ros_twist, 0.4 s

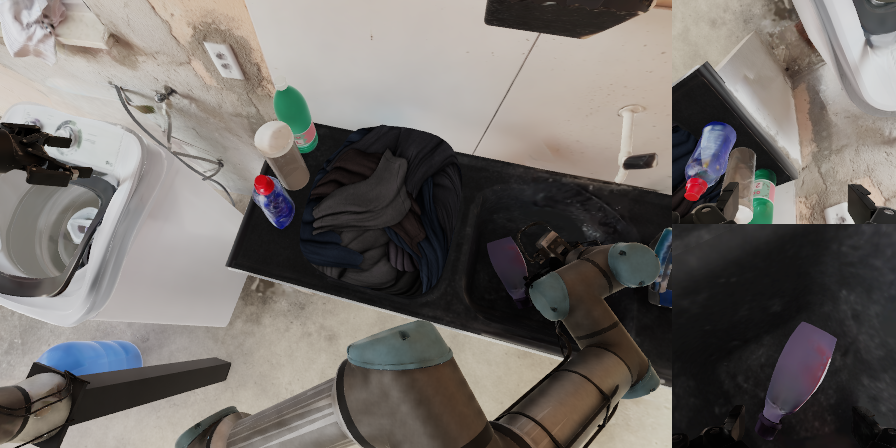R 660 -783 12, 14 12 -98, 86 -51 6, 87. L 550 210 409, 43 -26 -87, 53 85 1, 88. Camera 389 -446 960, 26 20 -94, 28 -95 -13

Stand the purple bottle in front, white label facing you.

right_twist: {linear: {x: -0.087, y: -0.072, z: -0.159}, angular: {x: 0.30, y: 0.36, z: -0.72}}
right_gripper: {position: 0.088}
left_twist: {linear: {x: 0.000, y: 0.000, z: 0.000}, angular: {x: 0.00, y: 0.00, z: 0.00}}
left_gripper: {position: 0.087}
